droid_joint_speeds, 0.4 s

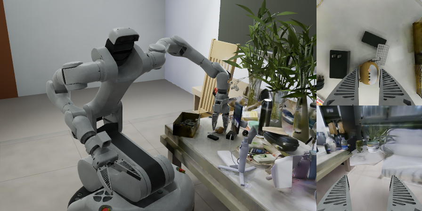R joints -126 9 8 -163 2 -18 10, 336 -267 174, 93 -2 -38, -2 -100 0, 119. L joints 155 55 -72 -99 -1 -6 -58, 81 654 28, 0 0 -100, -93 -36 0, 61. Base. Camera 1149 -856 846, -69 64 -34, 68 73 0

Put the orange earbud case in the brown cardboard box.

[0.00, 0.00, 0.00, 0.00, 0.00, 0.00, 0.00, 0.01, 0.00, 0.00, 0.00, 0.00, 0.00, 0.00, 0.00, 0.62, 0.000, 0.000, 0.000]
